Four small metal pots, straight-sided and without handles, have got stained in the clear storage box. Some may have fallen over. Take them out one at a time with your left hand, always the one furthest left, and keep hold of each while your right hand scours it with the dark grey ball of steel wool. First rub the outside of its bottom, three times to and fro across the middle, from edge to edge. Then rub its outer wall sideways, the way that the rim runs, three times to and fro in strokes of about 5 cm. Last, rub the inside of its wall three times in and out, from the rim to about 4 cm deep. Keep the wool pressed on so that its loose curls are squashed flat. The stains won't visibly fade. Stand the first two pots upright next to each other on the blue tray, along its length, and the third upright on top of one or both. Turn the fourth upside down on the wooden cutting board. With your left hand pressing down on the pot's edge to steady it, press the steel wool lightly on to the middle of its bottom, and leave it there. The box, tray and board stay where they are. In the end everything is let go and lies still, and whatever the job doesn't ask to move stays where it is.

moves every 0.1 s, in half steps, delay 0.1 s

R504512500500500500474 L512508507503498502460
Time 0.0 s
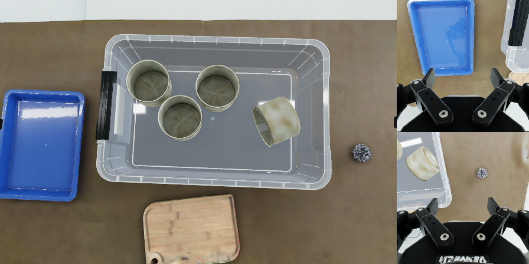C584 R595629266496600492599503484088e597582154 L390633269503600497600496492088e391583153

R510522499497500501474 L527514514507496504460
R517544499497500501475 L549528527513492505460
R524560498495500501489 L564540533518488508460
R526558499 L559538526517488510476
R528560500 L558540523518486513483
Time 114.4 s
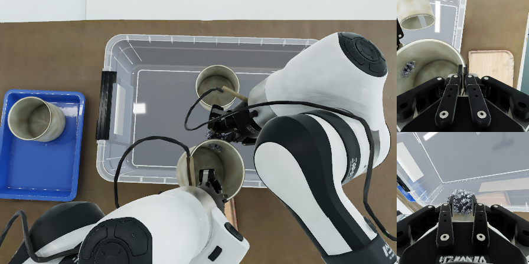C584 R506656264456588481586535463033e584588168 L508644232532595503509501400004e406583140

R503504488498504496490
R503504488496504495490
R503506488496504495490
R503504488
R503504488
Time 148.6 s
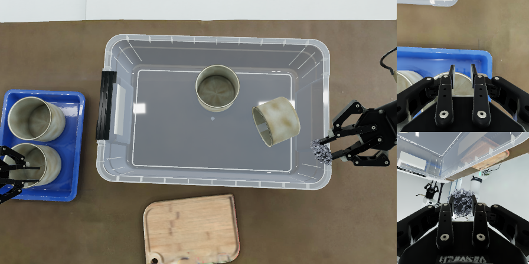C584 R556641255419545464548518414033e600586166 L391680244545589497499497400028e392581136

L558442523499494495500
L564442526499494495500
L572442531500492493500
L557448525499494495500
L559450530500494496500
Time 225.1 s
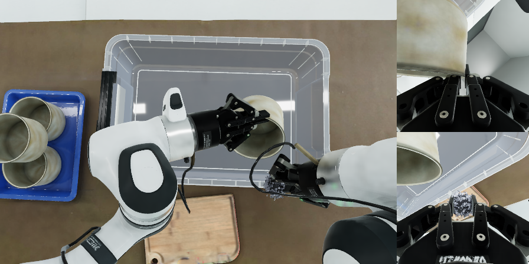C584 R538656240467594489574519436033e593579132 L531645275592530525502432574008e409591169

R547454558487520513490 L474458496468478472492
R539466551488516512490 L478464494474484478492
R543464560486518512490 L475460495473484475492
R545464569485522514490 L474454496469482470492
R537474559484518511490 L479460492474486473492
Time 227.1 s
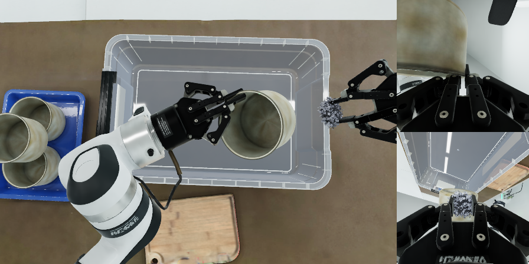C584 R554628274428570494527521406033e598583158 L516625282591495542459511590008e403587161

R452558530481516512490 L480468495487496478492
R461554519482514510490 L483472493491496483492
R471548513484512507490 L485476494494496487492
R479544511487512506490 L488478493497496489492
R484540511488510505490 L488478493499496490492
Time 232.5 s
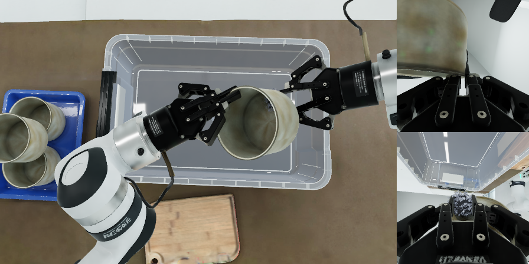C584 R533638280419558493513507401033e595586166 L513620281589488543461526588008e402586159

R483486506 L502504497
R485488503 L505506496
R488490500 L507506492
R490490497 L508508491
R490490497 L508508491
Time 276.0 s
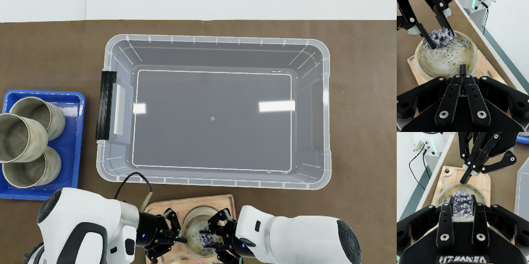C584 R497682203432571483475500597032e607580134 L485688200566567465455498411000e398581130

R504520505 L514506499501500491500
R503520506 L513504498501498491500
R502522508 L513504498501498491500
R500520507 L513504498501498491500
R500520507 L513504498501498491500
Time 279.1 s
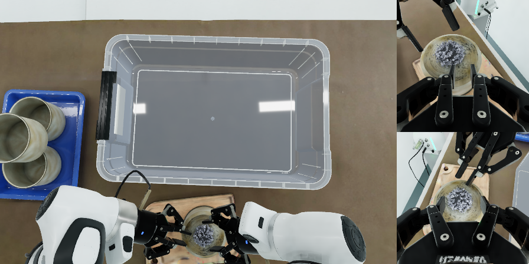C584 R499680205432572483475500597066e608580133 L486685202570562466456501410034e397581131

R542370492 L458376508500502507520
R537398489 L463400504499502509507
R532424489 L467422501499502509500
R523452488 L473448498498502511500
R519472488 L477466496497502510500
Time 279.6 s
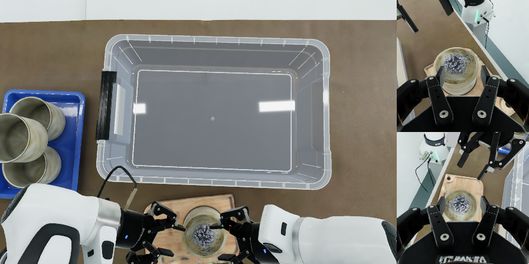C584 R503662206430569483475499597066e616582125 L483669204571562466455503411060e395582124

R516480489 L478474494497500510500
R516482489499500495500 L480476495497500510500
R516482489 L480476495497500510500
R518482490 L480476495497500510500
R515482490 L481478496498500508500
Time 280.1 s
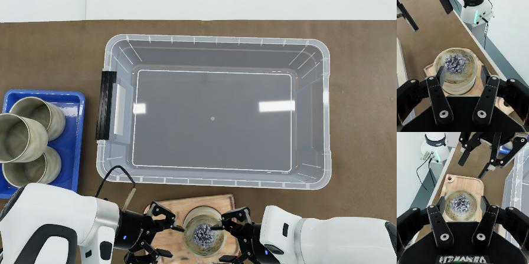C584 R504661206431570482475500597066e617582124 L482668204570562466455501411060e394582123

R511484493 L488484497
R507490492 L495492497
R503496495
R502504497 L501504498
R501508498 L503506499
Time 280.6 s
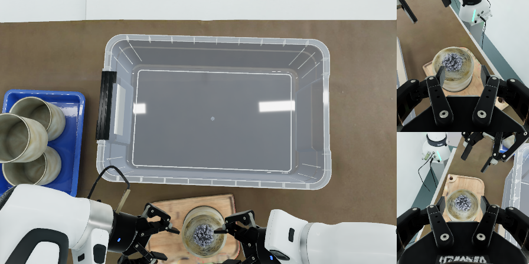C584 R506658205431571482475500597066e618583122 L480665203568564465455500411060e394582120

R501508498 L502504501
R500506500 L502504501
R499504502 L501504503
L501504503
L501504503
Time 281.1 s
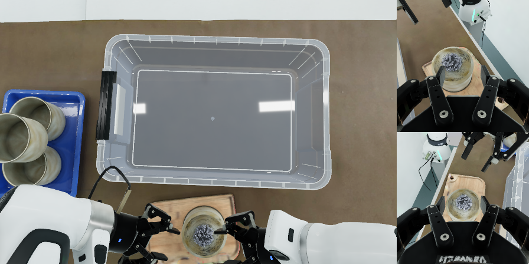C584 R506659204432571482475501597066e618583122 L480665203568564465455499411060e395582120

hold
hold
hold
hold
hold
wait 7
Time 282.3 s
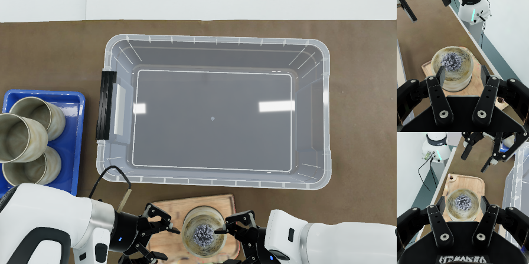C584 R506659204432571482475500597066e618583122 L480666203568564465455499411060e395582121

hold
hold
hold
hold
hold
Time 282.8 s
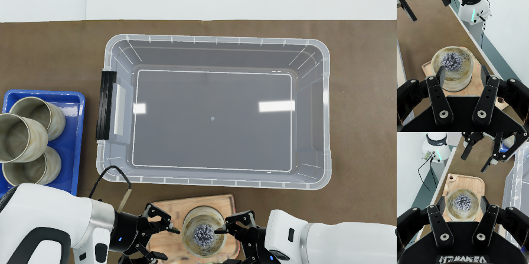C584 R506659204432571482475500597066e618583122 L480666203568564465455499411060e395582121

hold
hold
hold
hold
hold
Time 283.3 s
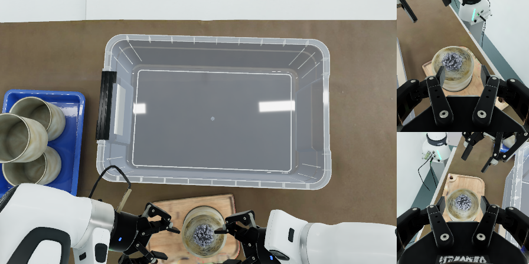C584 R506659204432571482475500597066e618583122 L480666203568564465455499411060e395582121

done
